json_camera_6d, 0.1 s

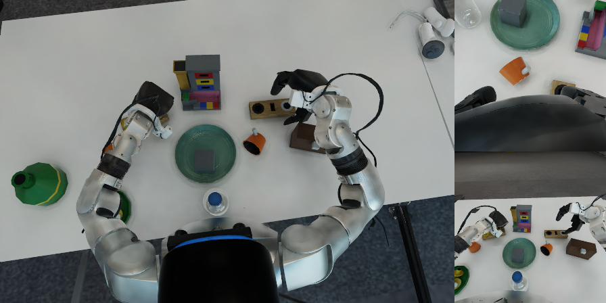R 130 -111 623, -55 41 73, -31 -91 28, 71, tips -28 40 122, -28 126 123, -53 48 55. L -206 -117 726, -26 17 95, 64 -71 30, 17, tips 23 69 120, 27 102 117, 58 47 55. Camera 725, 0 -29 -96
{"right": {"position": [0.130, -0.111, 0.623], "rotation": [-0.780, 0.073, -0.622, -0.307, -0.910, 0.278], "gripper": 0.071, "thumb": [-0.028, 0.040, 0.122], "index": [-0.028, 0.126, 0.123], "middle": [-0.053, 0.048, 0.055]}, "left": {"position": [-0.206, -0.117, 0.726], "rotation": [-0.724, -0.685, -0.081, 0.637, -0.709, 0.303], "gripper": 0.017, "thumb": [0.023, 0.069, 0.120], "index": [0.027, 0.102, 0.117], "middle": [0.058, 0.047, 0.055]}}

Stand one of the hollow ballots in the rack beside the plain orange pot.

{"right": {"position": [0.130, -0.111, 0.623], "rotation": [-0.779, 0.073, -0.623, -0.308, -0.910, 0.279], "gripper": 0.078, "thumb": [-0.028, 0.041, 0.122], "index": [-0.028, 0.125, 0.123], "middle": [-0.053, 0.048, 0.055]}, "left": {"position": [-0.209, -0.129, 0.729], "rotation": [-0.692, -0.706, -0.151, 0.638, -0.696, 0.328], "gripper": 0.007, "thumb": [0.023, 0.069, 0.120], "index": [0.027, 0.103, 0.117], "middle": [0.058, 0.047, 0.055]}}
